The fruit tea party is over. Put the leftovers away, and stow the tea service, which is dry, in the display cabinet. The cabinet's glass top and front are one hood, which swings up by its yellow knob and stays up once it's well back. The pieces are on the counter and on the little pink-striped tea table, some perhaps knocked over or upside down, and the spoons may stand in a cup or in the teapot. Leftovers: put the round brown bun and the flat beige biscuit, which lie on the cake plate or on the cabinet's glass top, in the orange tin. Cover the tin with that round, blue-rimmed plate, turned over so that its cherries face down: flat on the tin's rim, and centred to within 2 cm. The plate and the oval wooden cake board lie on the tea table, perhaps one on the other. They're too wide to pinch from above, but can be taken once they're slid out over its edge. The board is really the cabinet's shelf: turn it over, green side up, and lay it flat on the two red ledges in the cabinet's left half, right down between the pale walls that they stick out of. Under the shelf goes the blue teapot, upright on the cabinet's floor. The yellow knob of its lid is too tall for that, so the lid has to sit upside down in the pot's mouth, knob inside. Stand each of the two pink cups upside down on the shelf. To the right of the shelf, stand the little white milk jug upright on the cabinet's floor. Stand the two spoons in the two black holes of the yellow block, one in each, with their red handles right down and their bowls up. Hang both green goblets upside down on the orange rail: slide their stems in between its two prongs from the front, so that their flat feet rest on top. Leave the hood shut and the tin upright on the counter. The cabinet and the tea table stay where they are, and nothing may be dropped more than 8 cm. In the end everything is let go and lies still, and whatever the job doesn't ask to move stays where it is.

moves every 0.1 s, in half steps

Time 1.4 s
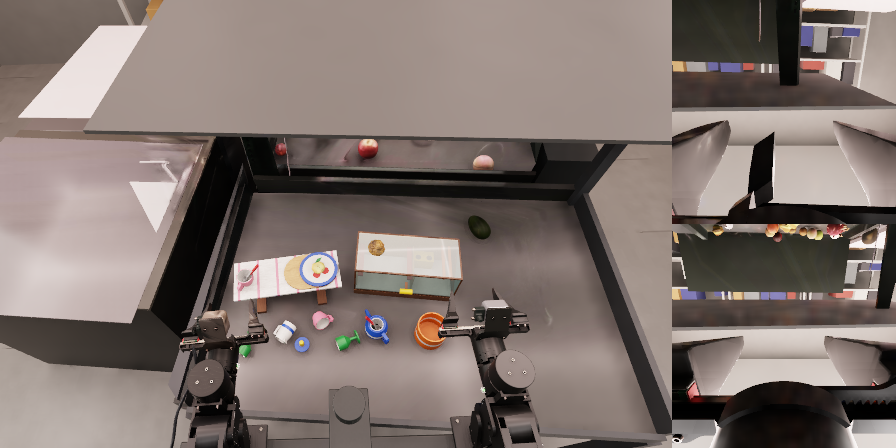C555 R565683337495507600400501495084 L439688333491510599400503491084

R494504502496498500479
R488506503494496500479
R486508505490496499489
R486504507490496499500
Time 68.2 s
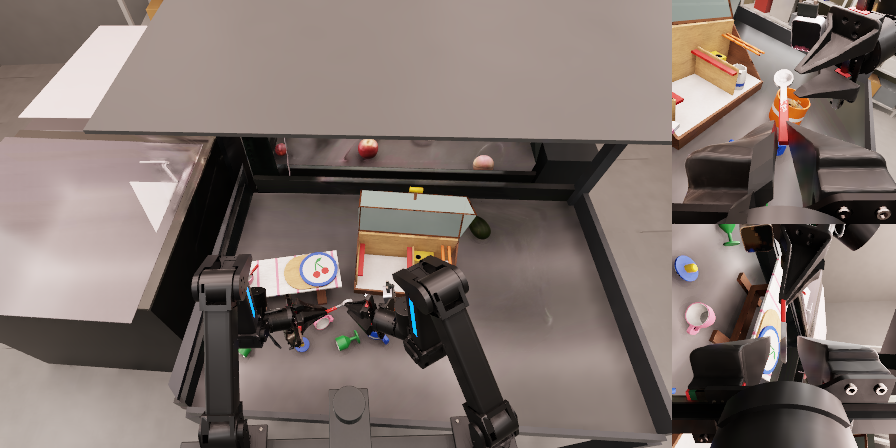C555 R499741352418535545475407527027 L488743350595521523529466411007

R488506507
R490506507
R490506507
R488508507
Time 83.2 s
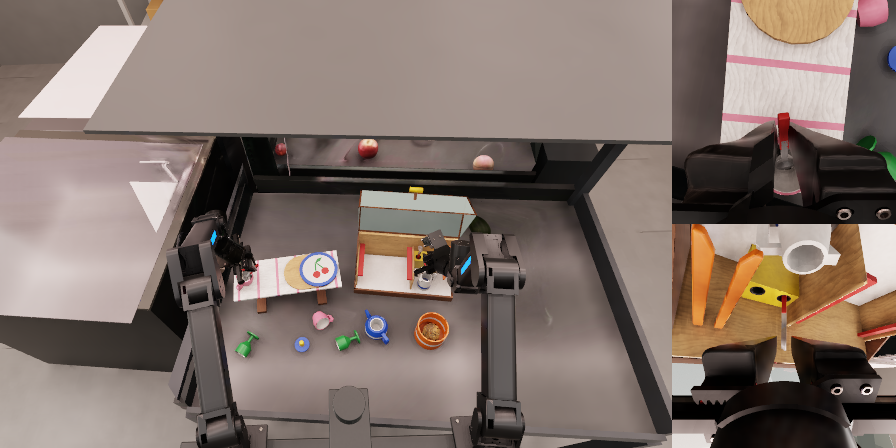C555 R563767408469564571409501459014 L432759390537593503524494403007

L500504498500500500493
L500504498500500500493
L500490498
L500476498
L500452498
L500428500
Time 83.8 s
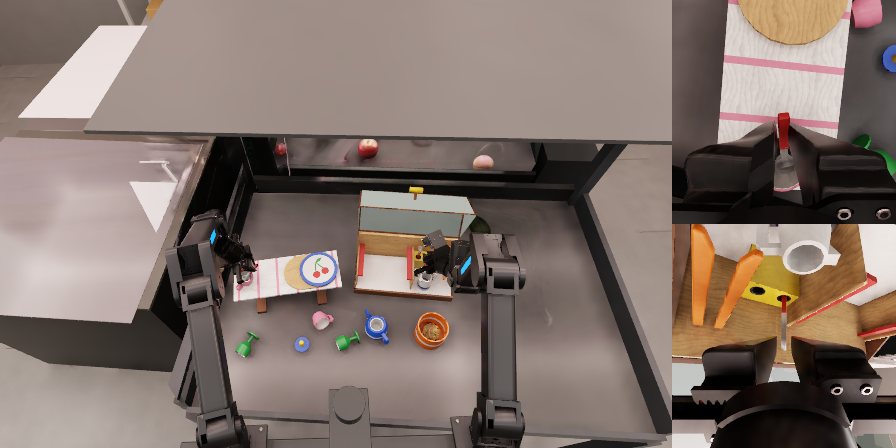C555 R563767408469564571409501459014 L432756389537593502524493403007

L498432500506504500493
L496448496508506500493
L499464490514512499493
L503468488520516497493
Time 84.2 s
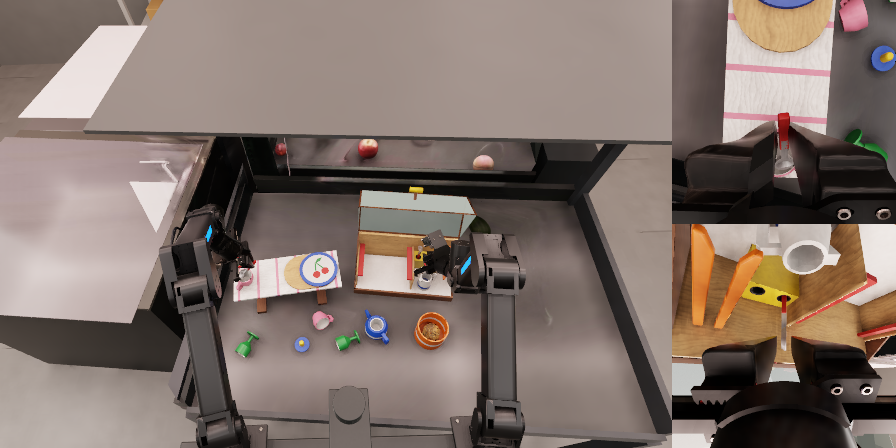C555 R563767408469564571409501459014 L433749387537593504519497402007

L511462489530522498493
L515460491534526498493
L526460491538530496493
L535464490540532496493
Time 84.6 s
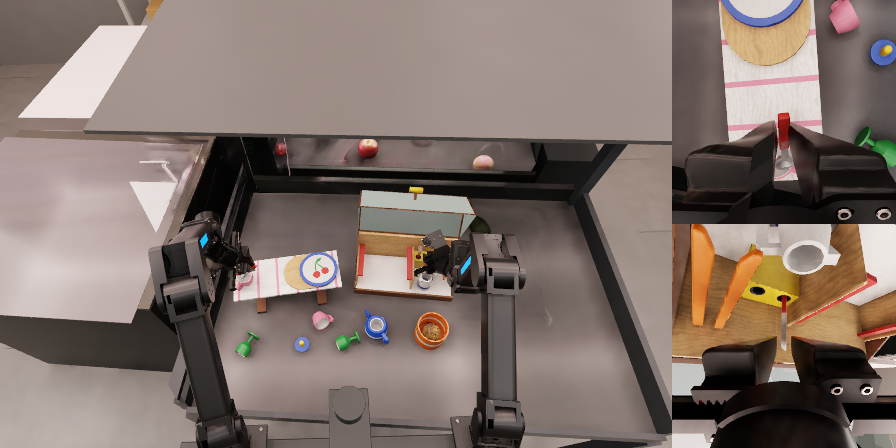C555 R563767408469564571409501459014 L436744382540590514505514401007

R496498494496500502512 L541468490540534496493
R491494489492500502512 L542468492540532496493
R483486481484502503507 L546472492540532496493
R479480475478504505500 L551474491542532496493
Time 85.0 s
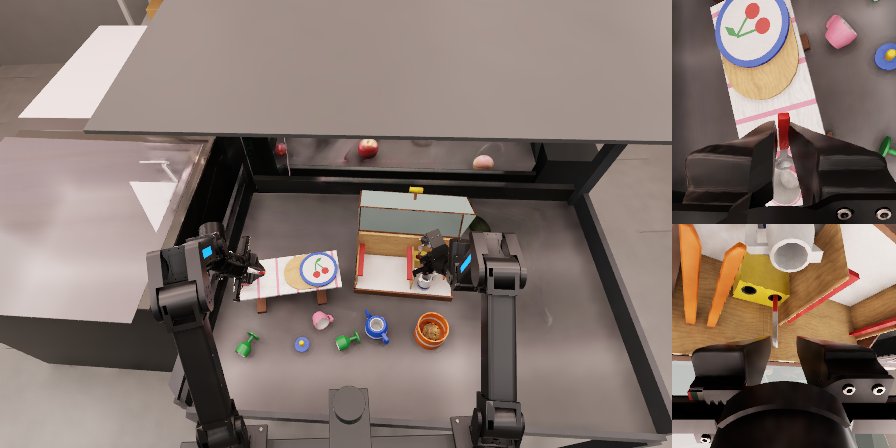C555 R560764405468568566409497459026 L444742377546585524488533407007

R474472463468508506500 L559476491542532496493
R468466452460510506500 L560478493542532494493
R465462446458512508500 L562478495542532494493
R465462442458512508500 L562480493540530496493
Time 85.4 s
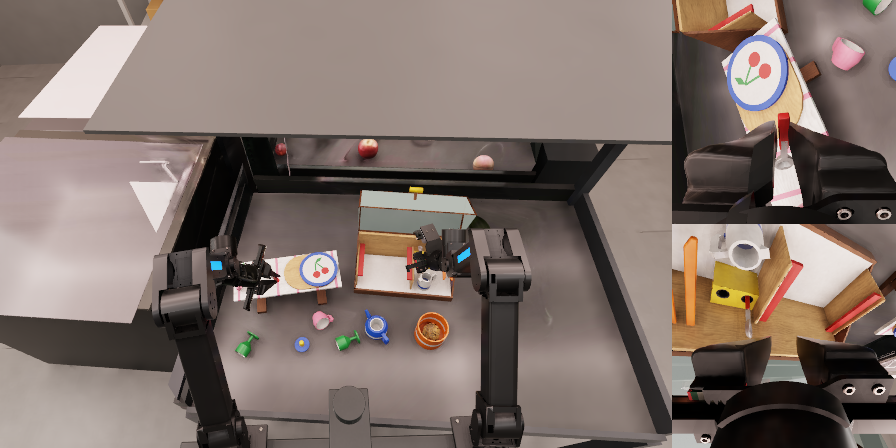C555 R553756397467579551408485464026 L455741372554578532473552419007

R480480457468510504500 L544480500532522498493
R480480457468508502500 L546480502532522496493
R474470453466510504500 L554482497536524496493
R478466467474508505500 L546482498530520496493
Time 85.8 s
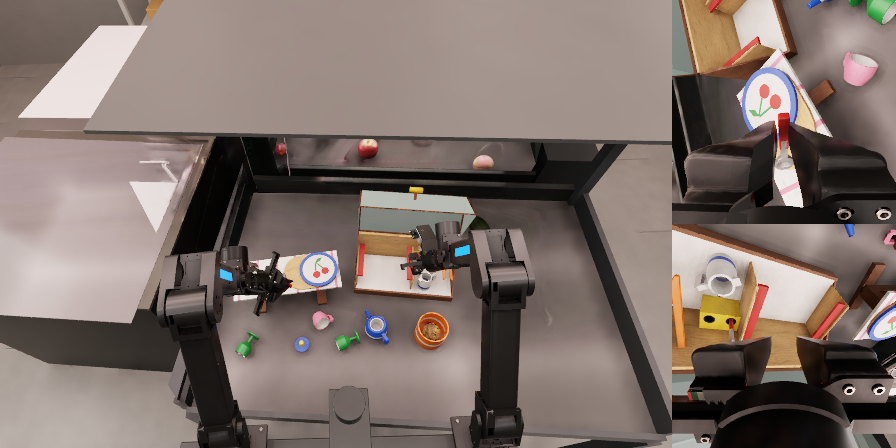C555 R548750389466587536407476472026 L464742369560572536465564432007

R476466465472508505500 L552480499532522496493
R472464454466508504500 L560482497536526494493
R476468463472508505500 L548484499530522496493
R472466462470508504500 L556484497532522494493
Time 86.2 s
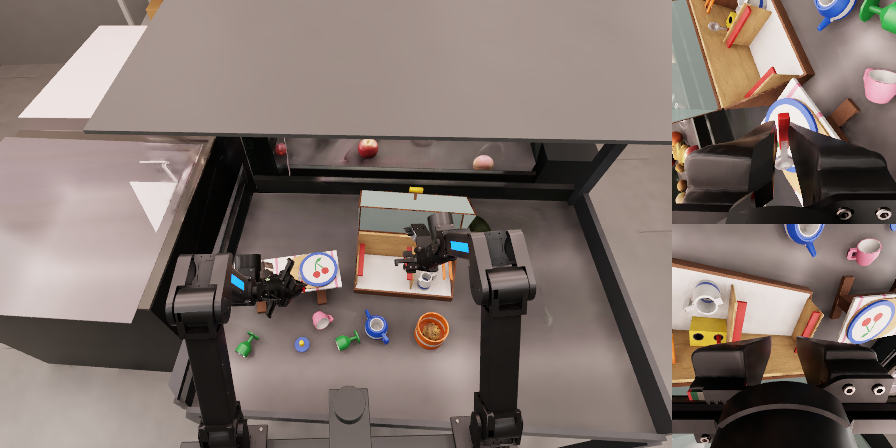C555 R543744382465591521407469480026 L473742367566565538459574447007

R470464454464510506500 L565490491536524494493
R476470465472506505500 L550488495528520495493
R474470463470506506500 L554484495532522494493
R474468457464508506500 L563486491536524494493
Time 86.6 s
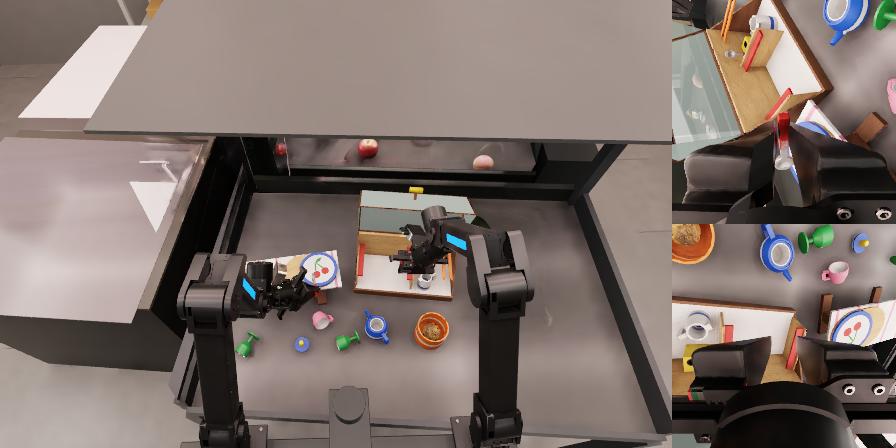C555 R538738375462592505408463490026 L483743364572557539455581463007

R478476467472508505500 L550488493528520493493
R478480465470508504500 L554484493532522494493
R476478461464508504500 L563486489536524492493
R482482469472506505500 L551488491530520494493
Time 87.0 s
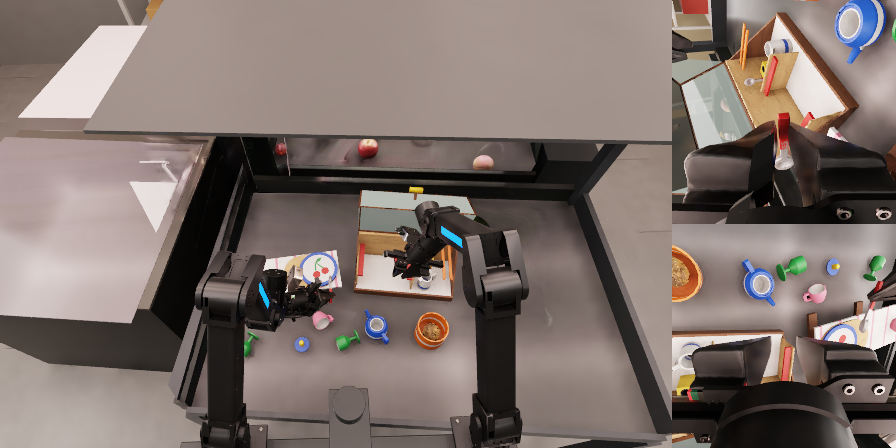C555 R533733369459591490409459500026 L494744361578549538454587482007

R482488469468506504500 L557484489532522492493
R480488469464508504500 L563484487538524492493
R485490473472506503500 L549484489530518494493
R487494473470506502500 L553482489532520492493
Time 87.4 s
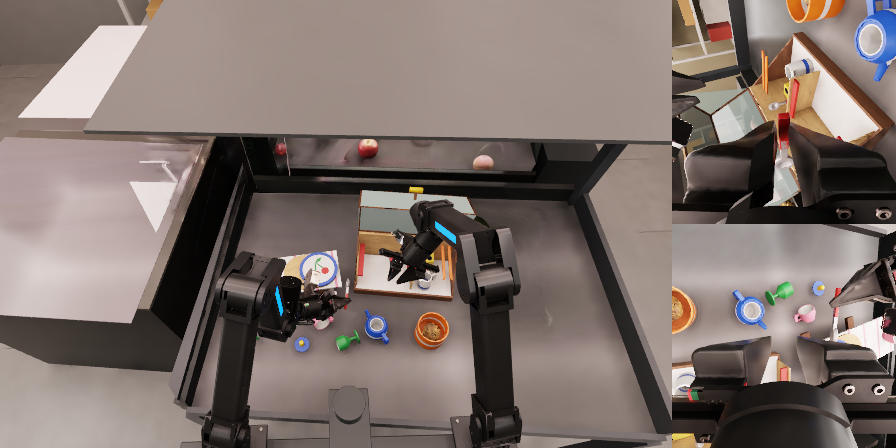C555 R530732365456587476410457510026 L503745358584541536456590500007

R487498479466508504500 L561484487536524492493
R491500481474506503500 L547484490528518493493
R495500484480504501500 L547478488530520492493
R496500492486504501500 L545480490532518492493
